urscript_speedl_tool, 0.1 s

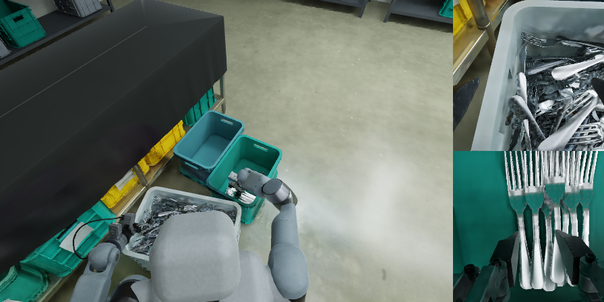R 33 1394 729, -11 98 15, 53 -7 85, 37. L -444 1111 477, 12 61 78, 99 1 -16, 101. Camera 1471, -2 79 62, 100 3 0

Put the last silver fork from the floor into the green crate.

speedl(in_tool([0.024, 0.015, -0.216, -0.02, 0.21, -0.03]), a=5) # right
rq_move(159) # right
speedl(in_tool([0.000, 0.000, 0.000, 0.00, 0.00, 0.00]), a=5) # left
rq_move(0) # left
